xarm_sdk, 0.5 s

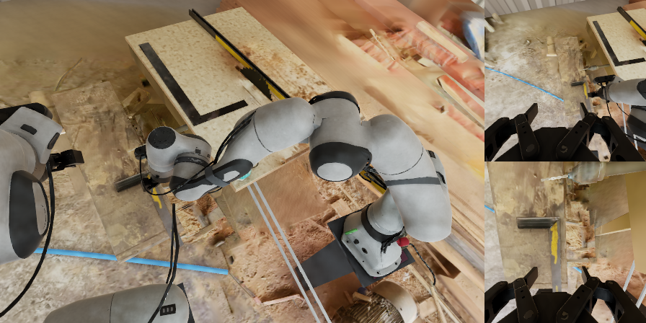R 418 224 12, 12 6 -99, 14 -99 -4, 88. L 344 449 397, 47 1 -88, -1 -100 -1, 88. Camera -75 253 992, 43 -30 -85, -39 -91 12
right.set_servo_cartesian([417.7, 224.0, 11.7, -177.4, -7.2, 7.7])
right.set_gripper_position(850)
left.set_servo_cartesian([343.8, 449.1, 396.5, -179.0, -28.3, -1.0])
left.set_gripper_position(844)

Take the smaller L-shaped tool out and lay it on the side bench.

finish()
